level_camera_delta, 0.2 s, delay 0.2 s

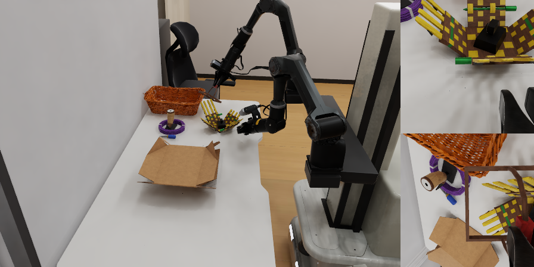R 79 584 1517, -48 76 -43, 82 57 9, 10. L 181 699 1291, -52 47 71, 81 1 58, 17. Camera 758, 0 49 87, 100 0 0

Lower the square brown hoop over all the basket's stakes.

R501515486503507493490 L500500500500500500499
